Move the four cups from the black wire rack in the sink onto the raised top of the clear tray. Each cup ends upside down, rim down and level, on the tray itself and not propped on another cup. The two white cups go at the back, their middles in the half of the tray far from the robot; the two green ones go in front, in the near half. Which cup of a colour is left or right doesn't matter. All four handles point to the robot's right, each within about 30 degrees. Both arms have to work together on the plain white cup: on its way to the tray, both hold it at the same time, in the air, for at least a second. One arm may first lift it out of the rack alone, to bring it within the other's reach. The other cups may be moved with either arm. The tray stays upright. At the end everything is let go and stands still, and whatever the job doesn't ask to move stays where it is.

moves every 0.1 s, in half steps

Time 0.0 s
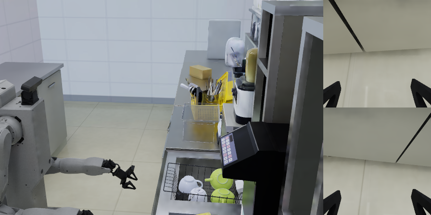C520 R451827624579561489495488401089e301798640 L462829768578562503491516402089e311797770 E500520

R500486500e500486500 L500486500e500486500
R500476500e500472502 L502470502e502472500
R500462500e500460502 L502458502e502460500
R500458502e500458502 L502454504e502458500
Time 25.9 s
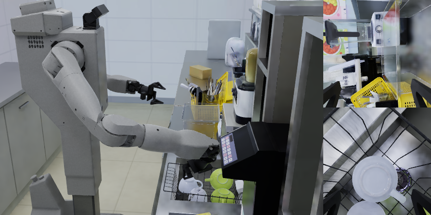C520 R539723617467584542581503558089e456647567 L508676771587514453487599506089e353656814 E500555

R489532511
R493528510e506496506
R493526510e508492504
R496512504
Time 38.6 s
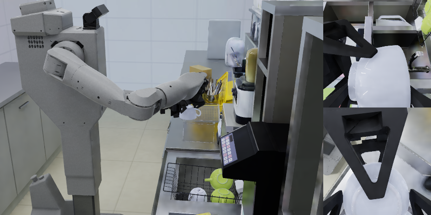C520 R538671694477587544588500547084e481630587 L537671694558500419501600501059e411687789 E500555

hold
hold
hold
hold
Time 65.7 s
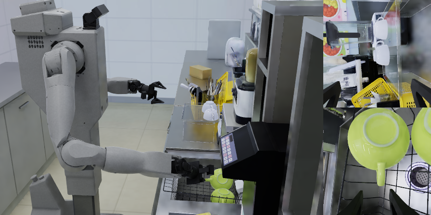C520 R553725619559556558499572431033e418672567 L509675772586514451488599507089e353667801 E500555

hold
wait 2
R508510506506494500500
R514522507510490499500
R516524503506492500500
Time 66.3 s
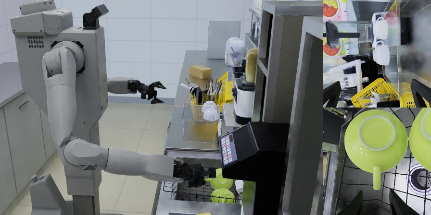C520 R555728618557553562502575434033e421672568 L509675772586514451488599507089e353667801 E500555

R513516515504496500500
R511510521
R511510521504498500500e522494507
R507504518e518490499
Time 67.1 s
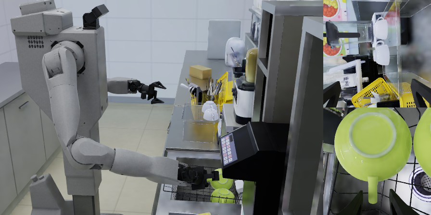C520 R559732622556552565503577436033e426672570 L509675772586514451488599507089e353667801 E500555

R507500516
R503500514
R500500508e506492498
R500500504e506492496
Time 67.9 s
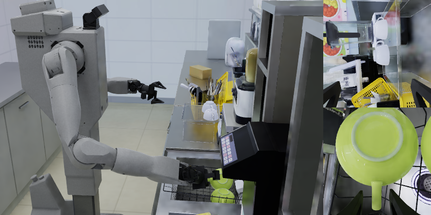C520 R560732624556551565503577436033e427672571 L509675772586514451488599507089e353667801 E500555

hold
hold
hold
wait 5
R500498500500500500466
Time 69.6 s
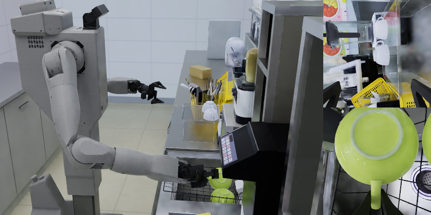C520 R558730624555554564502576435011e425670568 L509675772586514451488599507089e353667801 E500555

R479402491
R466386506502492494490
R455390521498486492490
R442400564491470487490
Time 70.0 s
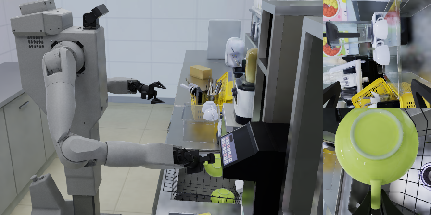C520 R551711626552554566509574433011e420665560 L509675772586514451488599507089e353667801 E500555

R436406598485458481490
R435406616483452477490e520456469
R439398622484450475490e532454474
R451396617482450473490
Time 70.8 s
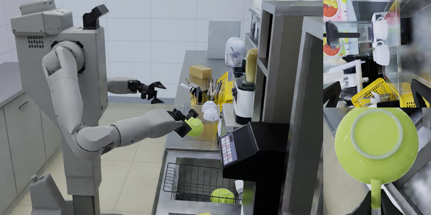C520 R531687669522562575565548441011e436656560 L509675772586514451488599507089e353667801 E500555

R535440670482448473490e659456582
R554438687478444467490e685442607
R559434715476436465490e707422636
R559432745474428466490e723400665
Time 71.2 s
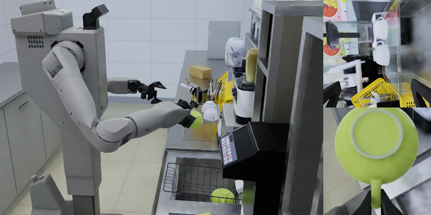C520 R536685686514566574579537452011e453652569 L509675772586514451488599507089e353667801 E500555

R564430765470422462490e734374694
R573432778467418458490e738348726
R580432794465412454490e734326760
R586434799463412454490e720314787
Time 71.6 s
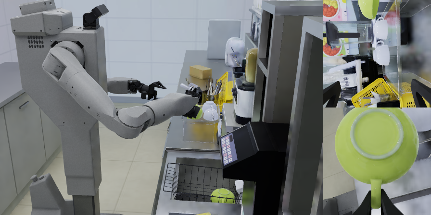C520 R542682706504570571591527468011e471644584 L509675772586514451488599507089e353667801 E500555

R589436803461410452490e700308814
R588442793461412452490e672312826
R588448783459414454490e643322838
R582452765461420454490e615336836
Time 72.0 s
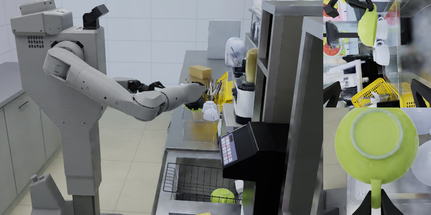C520 R549680727497574567597517485011e486635604 L509675772586514451488599507089e353667801 E500555

R578456752461424456490e587352835
R568468726463432460490e563378811
R556482701468440466490e542402786
R542492670472450470490e523426749
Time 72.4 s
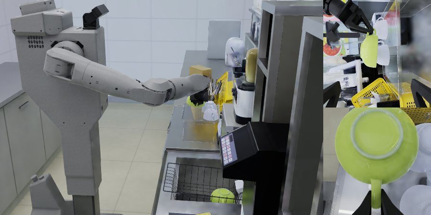C520 R555680744493579561600508501011e493627625 L509675772586514451488599507089e353667801 E500555

R531498640476458475490e511448710
R521500611481468481490e502464668
R513498583485476487490e496476626
R504494558491486491490e495484580
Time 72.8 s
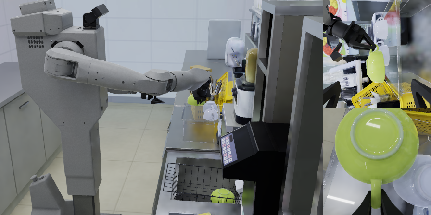C520 R559681757492585552599500515011e494623645 L509675772586514451488599507089e353667801 E500555

R496488536500494496490
R495488514
R506492498
R506492500
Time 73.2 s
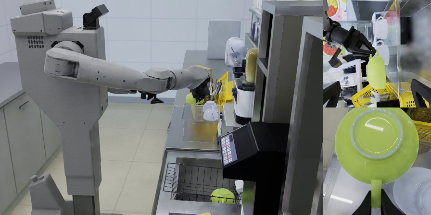C520 R558681760491585551598499517011e494623649 L509675773586514452488599507089e352667801 E500555

R504492502
R500490504
R498492504
R498494504
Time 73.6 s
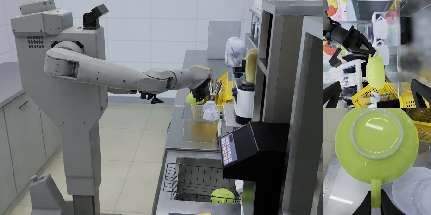C520 R558681760492585552599499517011e494623649 L509675773586514452488599507089e352667801 E500555

R500494502
R500494500
R500496500
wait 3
R496512498
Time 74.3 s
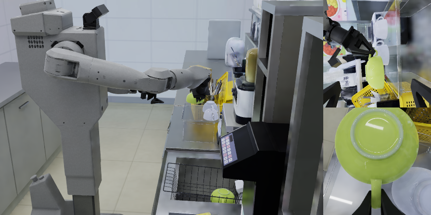C520 R558680760492585552599499517011e494623649 L509675773586514452488599507089e352667801 E500555

R492528498500500502490
R490538499
R490542497
R496526496
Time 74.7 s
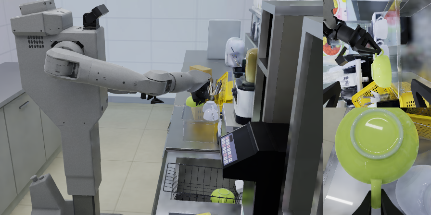C520 R557686759491585552599500517011e493625649 L509675773586514452488599507089e352667801 E500555

R496520500
R498514502e493516510
R498516502e491518511
R492514504
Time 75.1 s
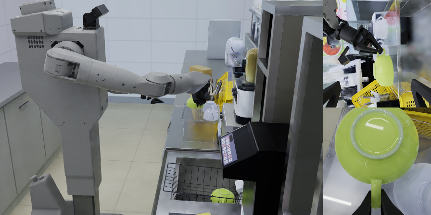C520 R559688759492585553599499516011e492628650 L509675773586514452488599507089e352667801 E500555

R490518505
R492516504
R494514506
R494514502
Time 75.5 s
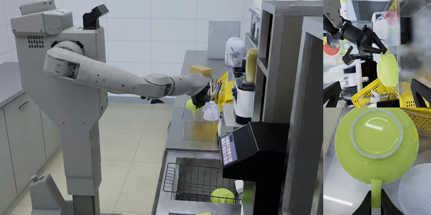C520 R558691759491584553599500516011e491629651 L509675773586514452488599507089e352667801 E500555

R494510502
R496506502
R494506502
R494504502
R496504502
R496504502
R496504502
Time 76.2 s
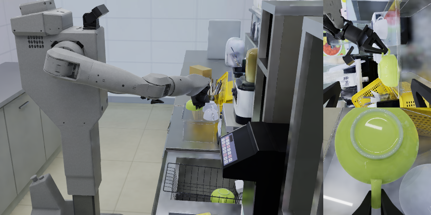C520 R558691760491584553599500517011e491630651 L509675773586514452488599507089e352667801 E500555

R496502500
hold
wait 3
R500498498500500502517
R500498498500500502517
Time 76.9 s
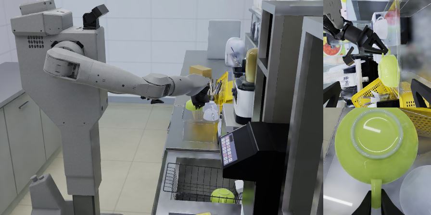C520 R557692760491584553599500517018e491630651 L509675773586514452488599507089e352667801 E500555

R500498500500500500515
R500496500
R502476494
R503456488
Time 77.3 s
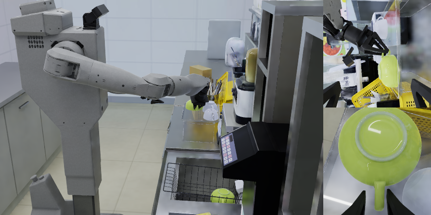C520 R556691761490584553598500518026e492629650 L509675773586514452488599507089e352667801 E500555

R506434474
R516418461
R509440415494506500500
R499470376488508501500
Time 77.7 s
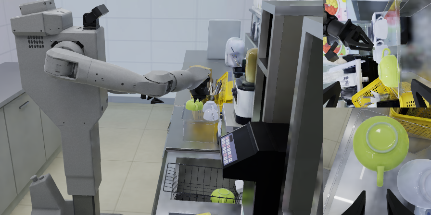C520 R555678753491585552598500518026e494624639 L509675773586514452488599507089e352667801 E500555

R491488338484508501500e501494348
R487500314482510501500e491496336
R485500301480510501500e482488329
R476496295480510501500e474478325
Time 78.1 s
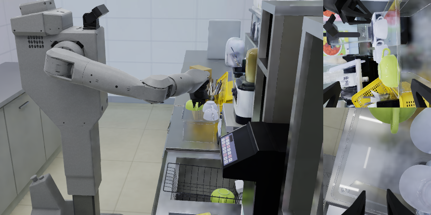C520 R552679728491589544599503514026e493623617 L509675773586514452488599507089e352667801 E500555

R476494285478512501500e466470324
R475490275478512501500e456462322
R476496265476512501495e446460323
R476500257476512501495e436460327
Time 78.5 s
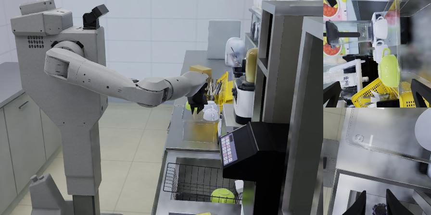C520 R548679702492593536599505510023e488620596 L509675773586514452488599507089e352667801 E500555

R482512255476514501500e428466336
R486524254476514501500e423474348
R490540256474514501500e420482364
R496552262476514501500e419492378
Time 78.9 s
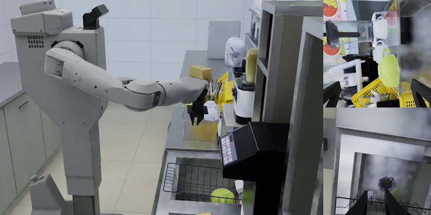C520 R546683669493597525600506504021e479618576 L509675773586514452488599507089e352667801 E500555

R499558274478512501500e422500396
R502558292480512501500e429506416
R497562314480512503500
R499558336482510503500
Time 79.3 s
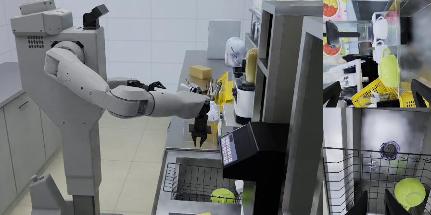C520 R547695631493599512600507496021e466618561 L509675773586514452488599507089e352667801 E500555

R503548352484508501500
R507544353486508501500e456524469
R524546366486508501500e473534488
R531562374484508503500
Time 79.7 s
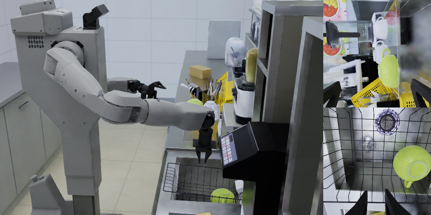C520 R550703605494600502599506490021e461622557 L509675772586514452488599507089e353667801 E500555

R548572403484508505500
R573562440486506503500
R589548473490504501500e561542584
R587542487492502500500e562544596
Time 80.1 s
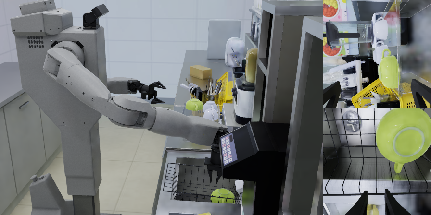C520 R564715589492599493599507485021e468628567 L509675772586514451488599507089e353667801 E500555

R570544492492502500500
R551550485490502503500
R532544492490502503500
R520538495490502501500
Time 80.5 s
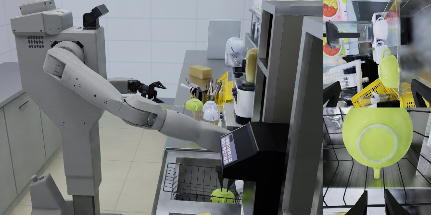C520 R573724586490599488598507483021e476634582 L509675772586514451488599507089e353667801 E500555

R506530504492500500500
R500526498494498500500
R498516498
R500506494496500500500
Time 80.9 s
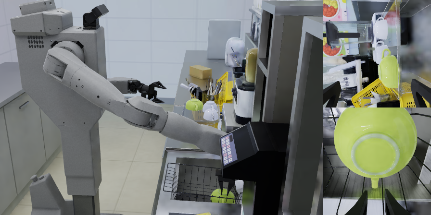C520 R573729587490598485598507483021e478636586 L509675772586514451488599507089e353667801 E500555

R502500496e496508506
Re496508504
R498502506
hold
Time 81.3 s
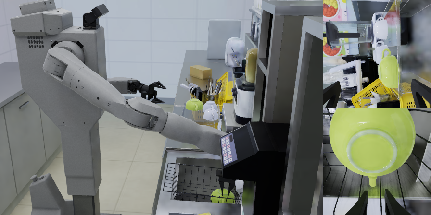C520 R573729586491598483598507483021e478638587 L509675772586514451488599507089e353667801 E500555

hold
R500496500
R500496500
R500496500
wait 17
R496506498
R494516496502502500500
R492520496
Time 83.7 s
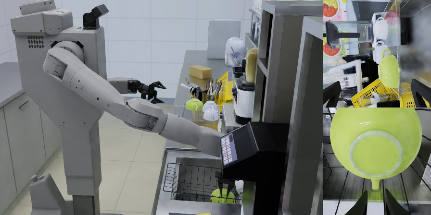C520 R572731586490598483598507482021e477638587 L509675772586514451488599507089e353667801 E500555

R492516496
R496514502
R500512502
R500514502
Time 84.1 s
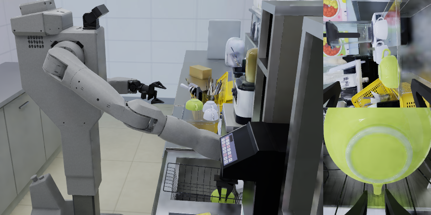C520 R571734585490598483598507482021e477640588 L509675772586514451488599507089e353667801 E500555

R500514504
R500508504
R500502506
hold
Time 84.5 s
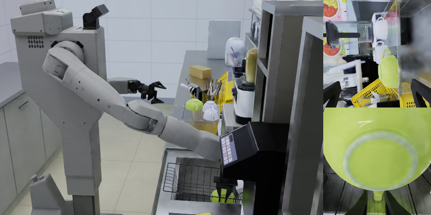C520 R571736585490598483598507482021e477641589 L509675772586514451488599507089e353667801 E500555

hold
hold
R502496502
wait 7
R500498500502500500478
R500496500502500500478
R498498498500500500488
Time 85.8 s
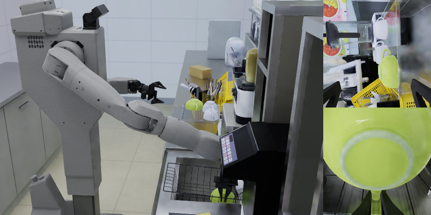C520 R572736586490598484598507483012e477641589 L509675772586514451488599507089e353667801 E500555

R500498496498500500488
R500498498500502500488
R500484500
R500470500
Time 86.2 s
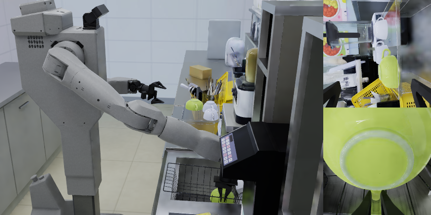C520 R571736586490598484598508482012e476641588 L509675772586514451488599507089e353667801 E500555

R498464528510500499490
R501462548518500497490
R474466540514500497490
R463476516
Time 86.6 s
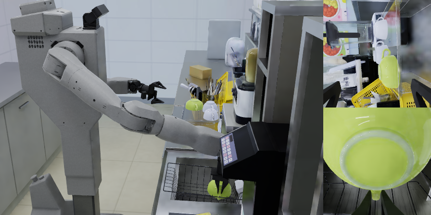C520 R568731596491599492598508484012e473639581 L509675772586514451488599507089e353667801 E500555

R438480498
R451484487
R434474494
R420466501
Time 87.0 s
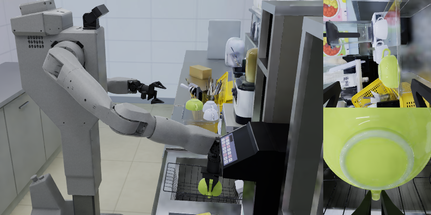C520 R556728596490599492598508484012e465637569 L509675772586514452488599507089e353667801 E500555

R419436521
R431418516498502500490
R454406529496500496490e467466454
R469398546498496494490e482466469
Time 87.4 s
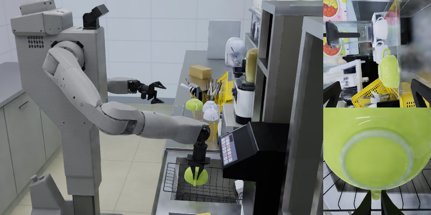C520 R542714601490599490598508483012e457631558 L509675772586514451488599507089e353667801 E500555

R493408585500486492490
R505416614500478494490
R522418635497474490490
R527412651499474488490
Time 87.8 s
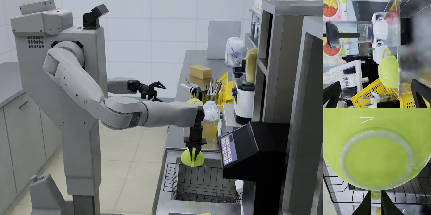C520 R541701621494599488600505496012e462627561 L509675772586514451488599507089e353667801 E500555

R525412649499474488490
R523414643497476490490
R523420643498480492490
R523424647500482492490
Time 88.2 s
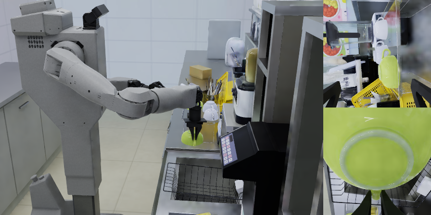C520 R544688648500599486599501511012e475622573 L509675772586514451488599507089e353667801 E500555

R521430653500488494490
R519436651498492494490e575452608
R520442655496496496490e574446620
R520436661
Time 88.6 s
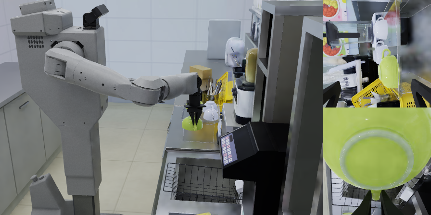C520 R547679673502599484599500515012e488616591 L509675772586514451488599507089e353667801 E500555

R520436669e561450641
R517442675498498496490e554448653
R515452671e546452657
R516456669498498498490e536458662
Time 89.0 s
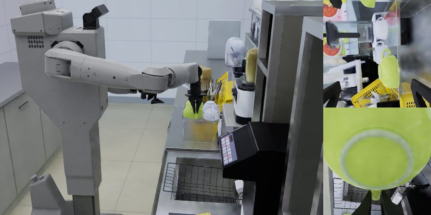C520 R550673697503598483599500515012e495610612 L509675772586514451488599507089e353667801 E500555

R518466657e526464657
R517474647498500498490e515472651
R516482629e506480636
R513486611e501486620
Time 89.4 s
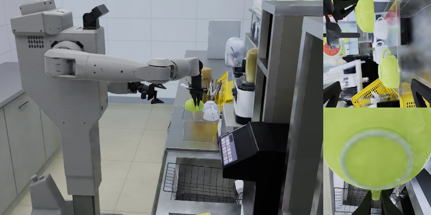C520 R553671717503598481599500514012e498607633 L509675772586514451488599507089e353667801 E500555

R507500580e497498586
R503512550
R501520518
R504520504
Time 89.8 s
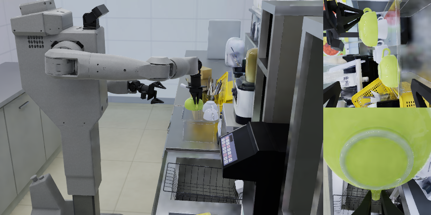C520 R553674727503598482599500516012e498608644 L509675773586514452488599507089e352667801 E500555

R502512502
R502504504
R504494506
R502492506
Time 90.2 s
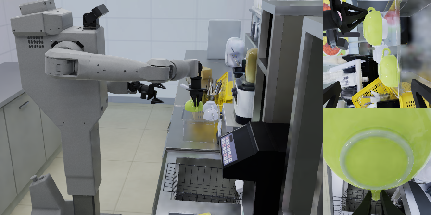C520 R553676727503598481599500515012e497610644 L509675773586514452488599507089e352667801 E500555

R500492506
R502492504
R502492504
R500494504
R500494504
R500496502
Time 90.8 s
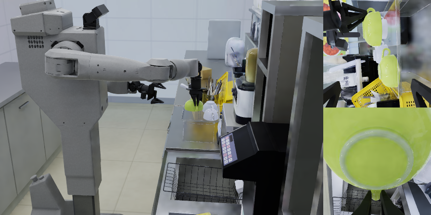C520 R553676727503598482599500515012e497610645 L509675773586514452488599507089e352667801 E500555

R502496500
R502496500
R502496498
R500496500
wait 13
R500514500
R498530500
R494538500
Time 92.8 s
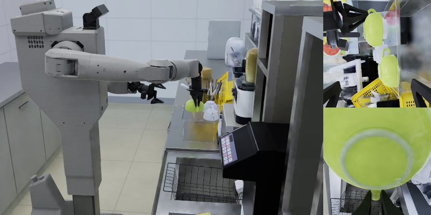C520 R554677727504598482599499515012e497611645 L509675773586514452488599507089e352667801 E500555

R490540501500498502490
R492526502
R496520502
R498516502
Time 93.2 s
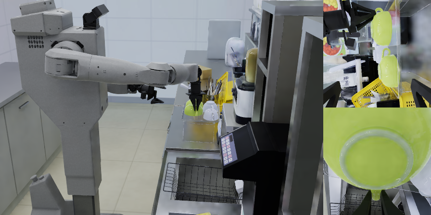C520 R553683727504598482599499515012e496615645 L509675773586514452488599507089e352667801 E500555

R498518502
R494512502
R496512502e494520502
R496514504e494520502
